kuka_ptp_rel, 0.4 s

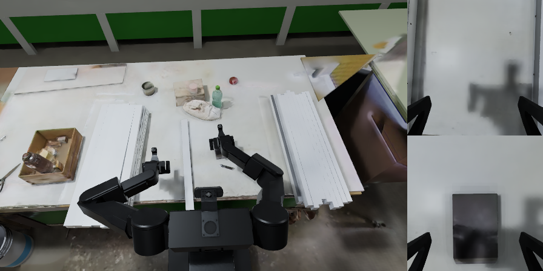R joints -49 17 63 -75 -50 -41 65, 563 -98 69, 42 6 -90, 12 -99 0, 99. L joints 44 -53 -69 120 63 66 -62, 390 263 122, 38 2 -92, 5 -100 0, 97. Camera -156 16 1273, 55 -1 -84, -4 -100 -2

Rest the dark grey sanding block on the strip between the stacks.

R: PTP_REL {A1 2.71, A2 -2.13, A3 -0.29, A4 6.68, A5 -0.72, A6 3.36, A7 -6.67}
R: GRIP(89.2)
L: PTP_REL {A1 -0.09, A2 0.03, A3 0.03, A4 0.01, A5 -0.05, A6 -0.08, A7 0.18}
L: GRIP(97.4)
